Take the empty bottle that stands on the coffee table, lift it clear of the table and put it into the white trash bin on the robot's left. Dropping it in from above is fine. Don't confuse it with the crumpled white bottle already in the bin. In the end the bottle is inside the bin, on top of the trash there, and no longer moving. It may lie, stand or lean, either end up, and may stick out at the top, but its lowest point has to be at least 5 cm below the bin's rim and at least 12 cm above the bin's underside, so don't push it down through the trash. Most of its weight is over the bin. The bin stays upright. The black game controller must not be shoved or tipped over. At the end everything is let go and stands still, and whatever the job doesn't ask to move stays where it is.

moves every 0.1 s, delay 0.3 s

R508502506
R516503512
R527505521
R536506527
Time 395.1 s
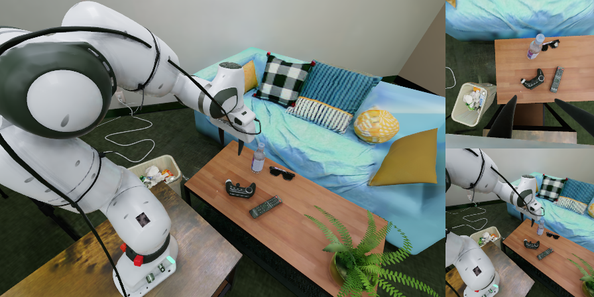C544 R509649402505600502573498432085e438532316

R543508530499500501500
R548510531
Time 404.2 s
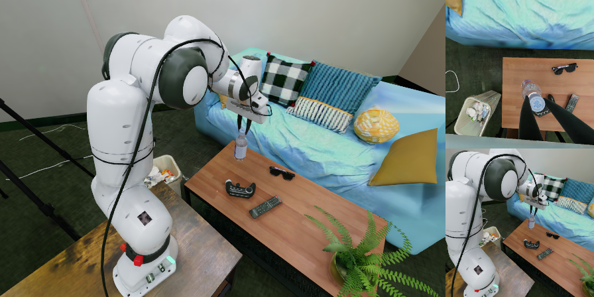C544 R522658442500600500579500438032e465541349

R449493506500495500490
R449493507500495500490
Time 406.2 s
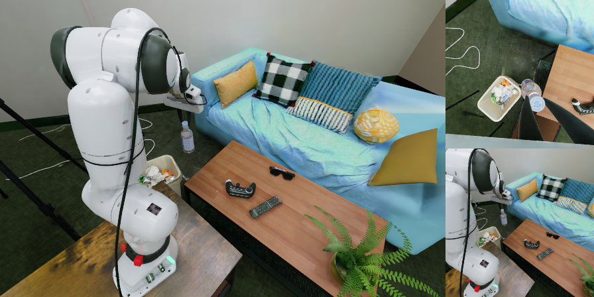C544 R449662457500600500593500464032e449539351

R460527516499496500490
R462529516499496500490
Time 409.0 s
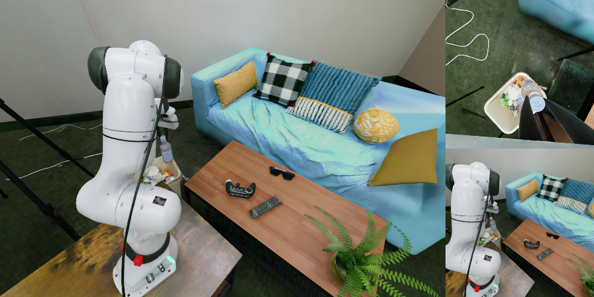C544 R416693466499600500596501473032e446556375

hold
hold
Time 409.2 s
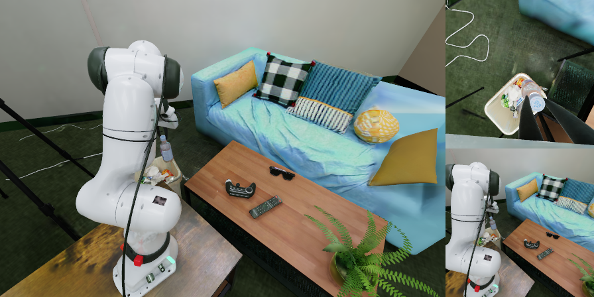C544 R415693467499600501596501473032e446556375

hold
hold
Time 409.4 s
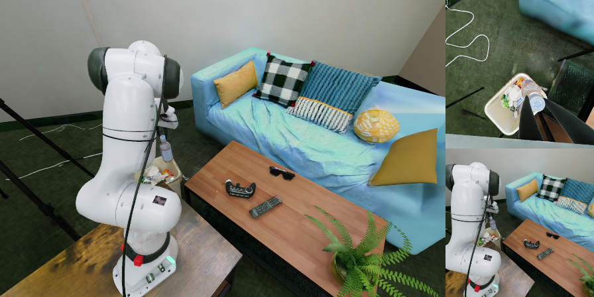C544 R416693467499600501596501473032e446556375

hold
hold
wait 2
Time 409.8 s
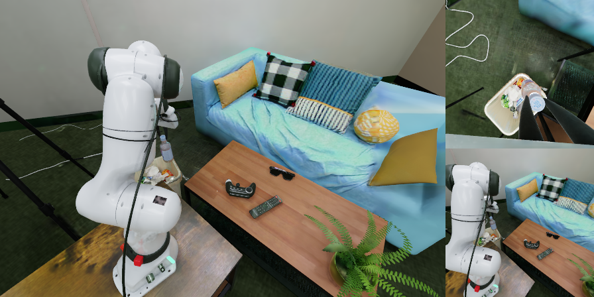C544 R416693467499600500596501473032e446556375

hold
hold
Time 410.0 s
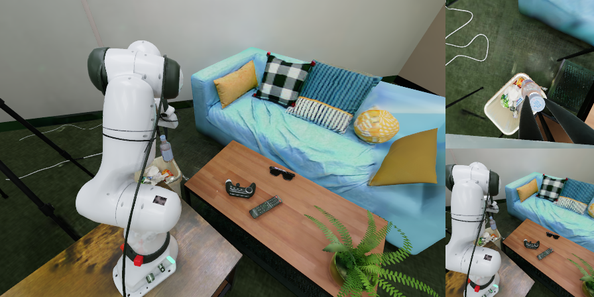C544 R416693467499600500596500473032e446557375

hold
R493503501
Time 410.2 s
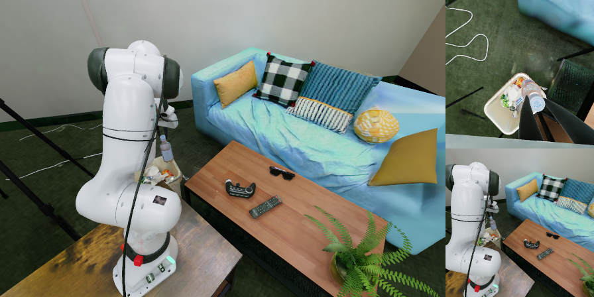C544 R416693467500600499596500473032e446557376

R485505502
R478513503
R473520503
R478529504
R485536504
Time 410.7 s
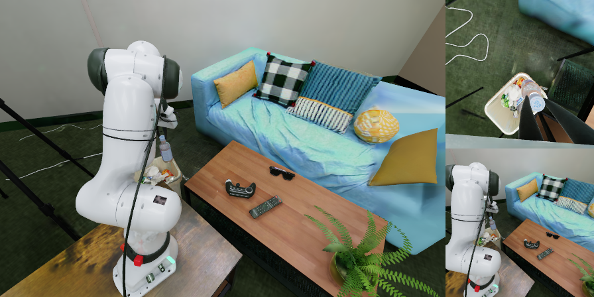C544 R412694467500600499596500473032e444558377

R492540506
R497542507
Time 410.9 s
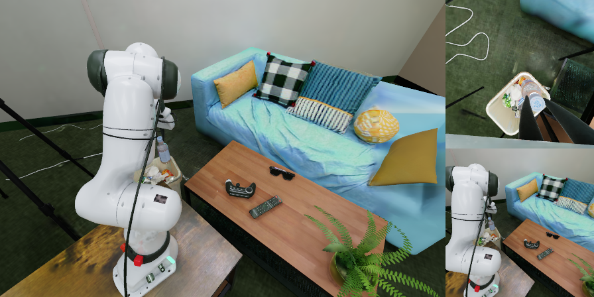C544 R409697466500600498596499473032e443560378

R498538507
R498533507503500501490
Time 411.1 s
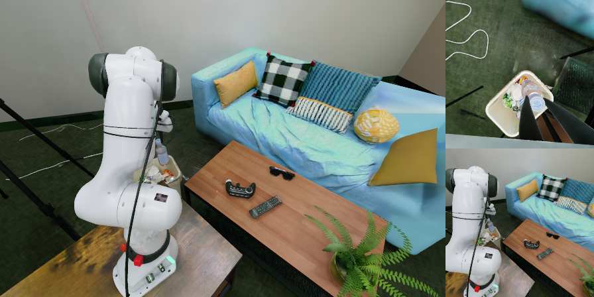C544 R407703466501600498596498473032e442563381

R497524507503500501490
R496516507503500501490
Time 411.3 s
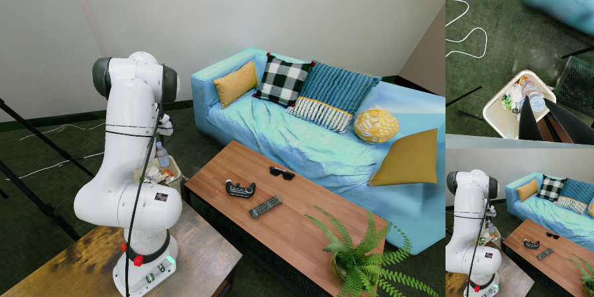C544 R408709466501600497596498473032e442566383

R496508507503500502531
R496503506503500502531
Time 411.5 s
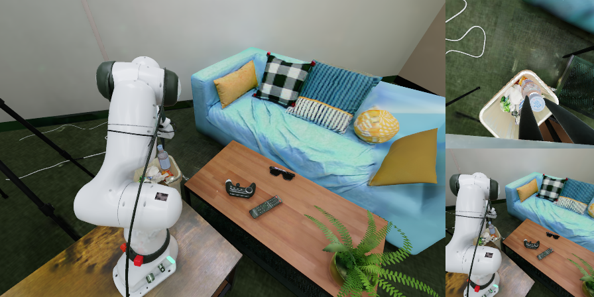C544 R408714466501600498596498473032e441569385

R497500506502500502525
R498499505502500502506
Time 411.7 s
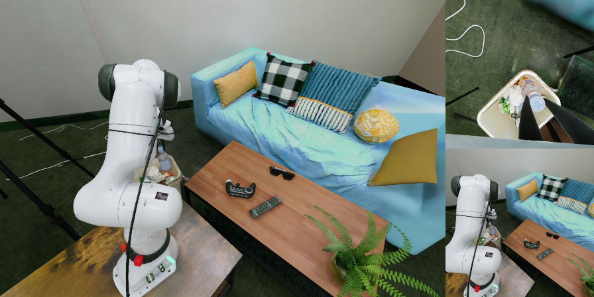C544 R408716466501600498596498473037e441570386

R498500504
R498500503
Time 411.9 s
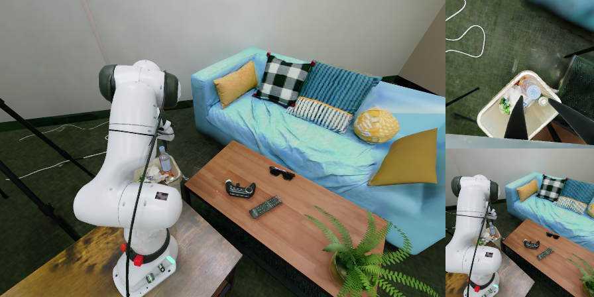C544 R408716467501600498596498473061e441571387

R498501502
R498491502502500501523
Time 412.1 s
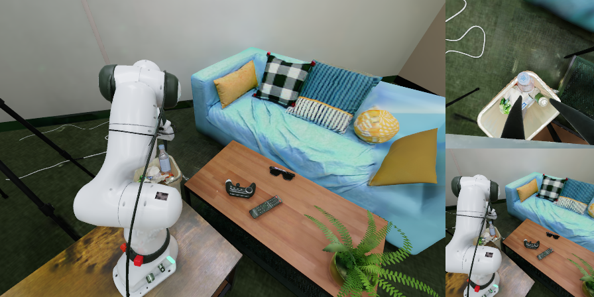C544 R408715467501600498596499473061e441571387

R498481502502500501523
R498467502502500501511
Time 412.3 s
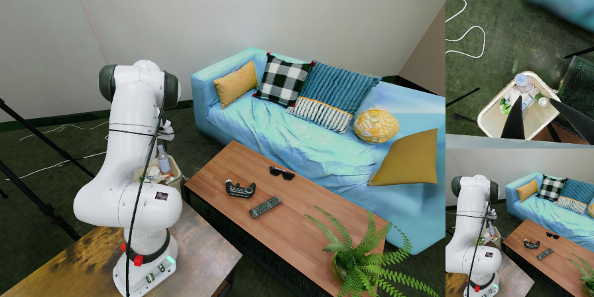C544 R408716467501600498596499473061e441571387

R498454500
R498449497
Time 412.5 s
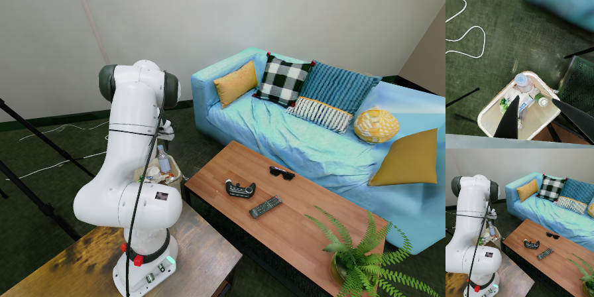C544 R408715468501600499596499473083e441570386

R498449492
R498458489499500503500
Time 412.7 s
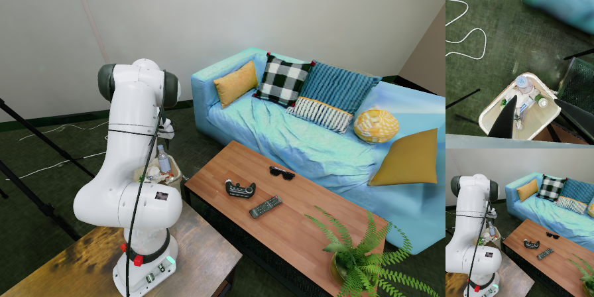C544 R408711470502600500596499473084e441569385

R499467486498500503500
R500479485498500504500
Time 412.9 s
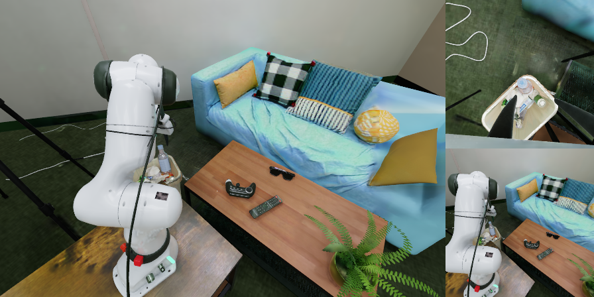C544 R407702471503600502596498474084e440564382

R499488486498500504500
R499493486498499504500
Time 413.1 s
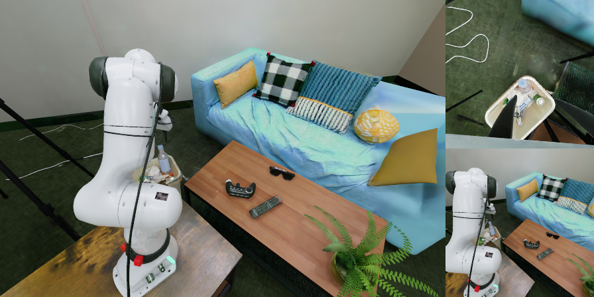C544 R407699471503600502596497473084e440563381

R498495487498499504500
R498495488498499504500
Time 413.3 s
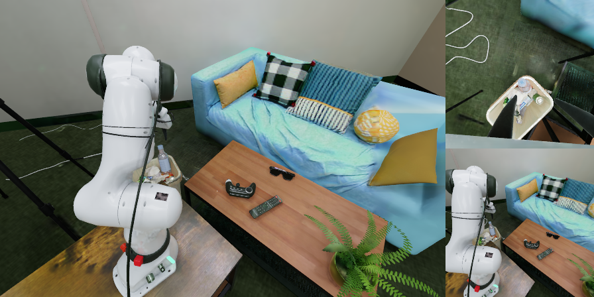C544 R407697471503600502596497473084e441561380

R497494489498499504500
R497494490498499504500
